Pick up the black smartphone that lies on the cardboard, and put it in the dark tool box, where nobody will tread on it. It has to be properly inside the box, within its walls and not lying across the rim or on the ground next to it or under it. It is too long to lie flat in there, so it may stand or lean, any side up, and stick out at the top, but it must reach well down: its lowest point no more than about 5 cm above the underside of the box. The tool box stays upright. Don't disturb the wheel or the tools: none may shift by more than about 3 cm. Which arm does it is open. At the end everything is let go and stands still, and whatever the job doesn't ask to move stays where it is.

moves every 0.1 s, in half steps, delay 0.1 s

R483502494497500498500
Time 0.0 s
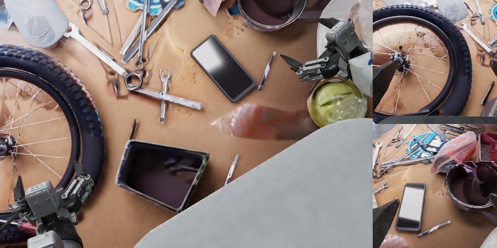C581 R556748332443561555570501571102e642655226 L439744271471557577593500536101e491671131

R466504486494502494500
R435516475490502489500
R416530468485504486500
R409560468483504486500
R411586472481504485500
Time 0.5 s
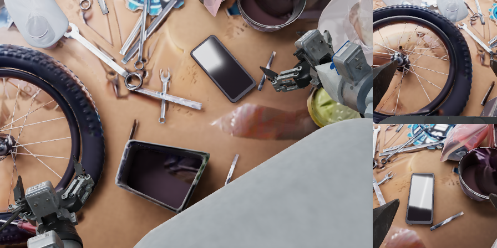C581 R545755326452572550572501569102e638663228 L439744271471557577593500536101e491671131

R434614477477506481500
R451622483477506481500
R472616492480504483500e445568557
R484610495482504484500e456552562
R497590501487502487500
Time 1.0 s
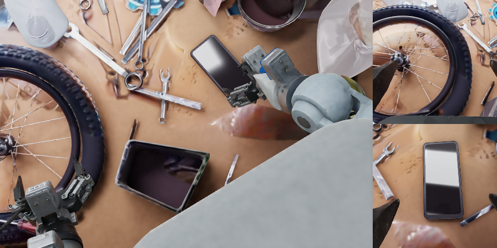C581 R532782321466586537576502565102e622684236 L439744271471557577593500536101e491671131

R497572498491502492500
R501550498496502495500
R501534498e501502532
R502516501e510496530
R503506502
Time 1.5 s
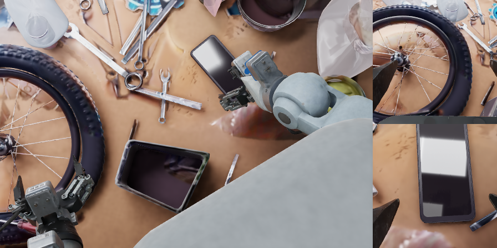C581 R532796321471590533577502564102e617690244 L439744271471557577593500536101e491671131

hold
hold
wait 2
R500508500
R502516501
R503524499
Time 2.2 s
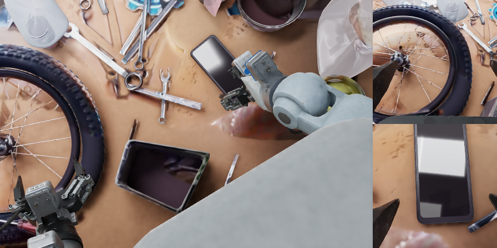C581 R532797321471590533577501564102e618689246 L439744271471557577593500536101e491671131

R503526499e505498529
R501524498e508496536
R506520502
R501512498498498499488
R501508498498500499488
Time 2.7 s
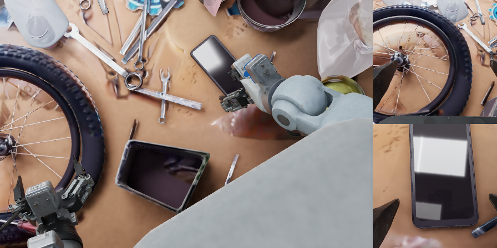C581 R532802321471590533577501564100e618689251 L439744271471557577593500536101e491671131

R500502500500500500460
R501502498500500500464e511492524
R501500498500500500474e511492524
R499502497500498500481
R499500497500500500480
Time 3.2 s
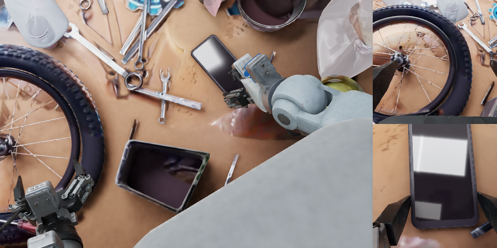C581 R532803321471590533577501564076e619689253 L439744271471557577593500536101e491671131

R501500498500500500480
hold
hold
hold
hold
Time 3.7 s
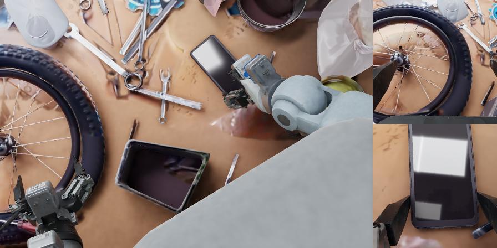C581 R532803321471590533576501564076e619689254 L439744271471557577593500536101e491671131

hold
R500484500498500499490
R500466500497500498490
R493434500492504495490
R484410499488508492490e518482547
R467384493487516491490e523468612
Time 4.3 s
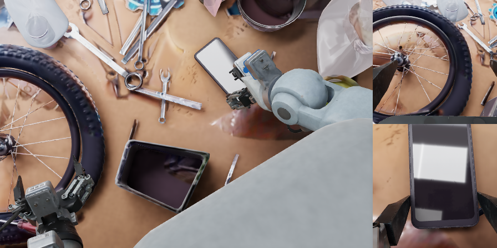C581 R534796318477593527578502562076e620687256 L439744271471557577593500536101e491671131

R461374487484516488490
R448372469481518488490
R441374462483520489490e453522555
R436388452482524491490e431540530
R433398445480528494490
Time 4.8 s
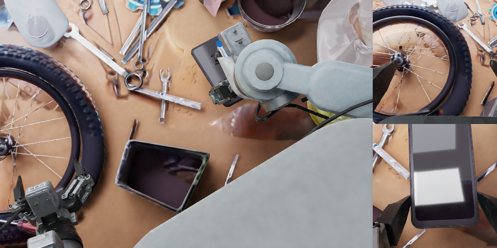C581 R527769309494599512589500545076e617684279 L439744271471557577593500536101e491671131

R431408437477532495490
R443416447482532491490e412376735
R439428440479534492490e399406663
R434436439478534493490
R432448435475536498490
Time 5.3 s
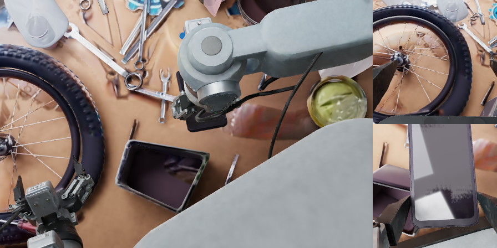C581 R511748290500599489599502514076e598670315 L439744271471557577593500536101e491671131

R435456435474536500490e448502519
R438462437473538502490e465508506
R437466439472538503490
R444474436470538507490
R449480432469536508490
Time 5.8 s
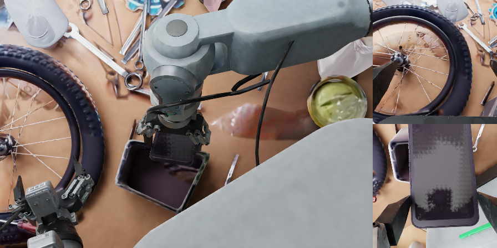C581 R496738272492593465598501481076e588672318 L439744271471557577593500536101e491671131

R461490435470530510490
R466498438472526511490e531560425
R476510452479520508490e529560421
R484518459483514508490
R489520481492506505490
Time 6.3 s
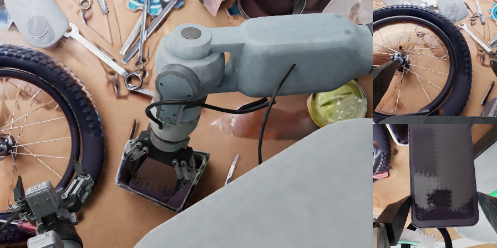C581 R488738256476582448591501459076e593684304 L439744271471557577593500536101e491671131

R495518492e502526463
R496510500e499522471
R496500495
R496498502
R496498502
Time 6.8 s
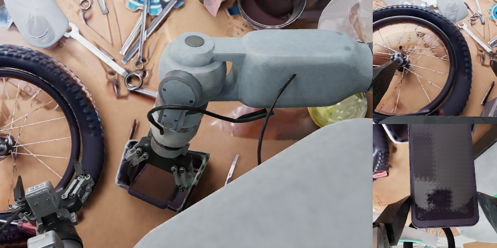C581 R487741254475581446591501458076e594688298 L439744271471557577593500536101e491671131

R496498502
R496498502
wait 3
R497518501
R496536500
R499568497500502500490
R502586497e504526453
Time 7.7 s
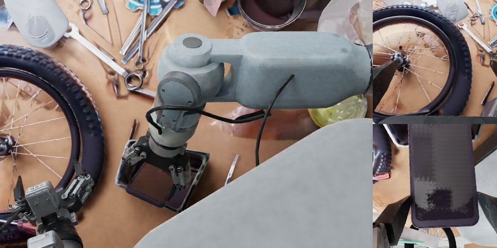C581 R486746255473580447591502458076e594689296 L439744271471557577593500536101e491671131

R507598497e501530446
R503594495
R503580499
R504566500
R504546498e493516470
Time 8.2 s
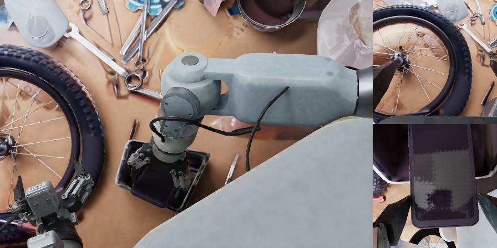C581 R486767255473580447590502457076e594694288 L439744271471557577593500536101e491671131

R504532498e496516469
R500516496
R500510500
R499504502
hold
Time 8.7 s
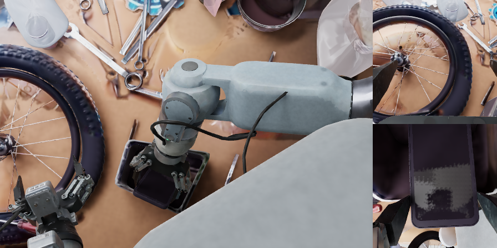C581 R486773254474580447590501457076e593696284 L439744271471557577593500536101e491671131

hold
hold
R500500500502500501518
R500500500502500501518
R501498498500500500515
R503502499500500500505
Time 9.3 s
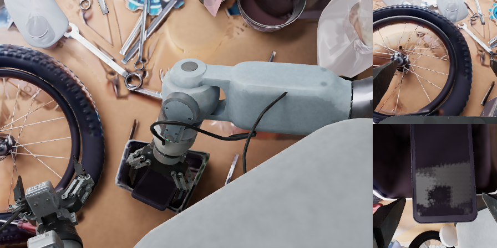C581 R486772254473581447590502457091e593696284 L439744271471557577593500536101e491671131

hold
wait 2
R503486507
R507472512
R509444520
R509424527
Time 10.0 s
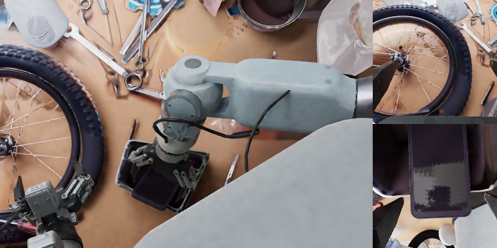C581 R488769255474580447590501457093e594695285 L439744271471557577593500536101e491671131

R503414528
R502412523e505490518
R500430514e503492514
R498448511
R501474506
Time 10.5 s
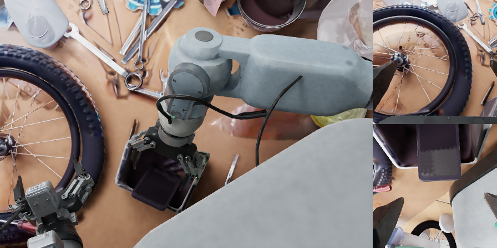C581 R489751260473580447590502457093e597692289 L439744271471557577593500536101e491671131

R498488503
hold
hold
hold
hold
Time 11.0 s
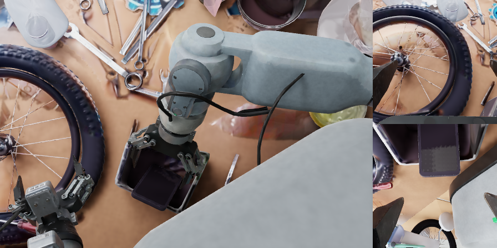C581 R489749261473581447590502457093e597692290 L439744271471557577593500536101e491671131

hold
hold
hold
hold
hold
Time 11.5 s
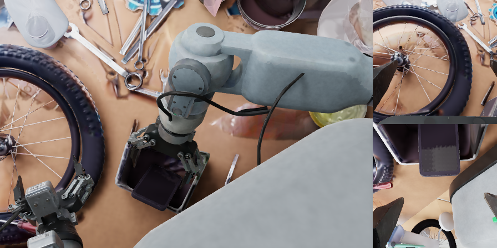C581 R489749261473581447590502457093e597691290 L439744271471557577593500536101e491671131

hold
hold
hold
hold
hold
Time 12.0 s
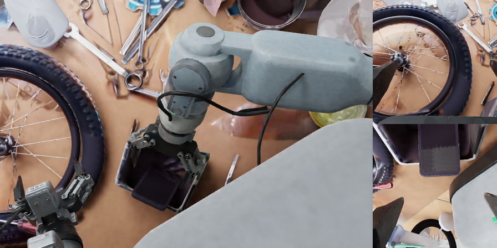C581 R489749261473581447590502457093e597691290 L439744271471557577593500536101e491671131

done
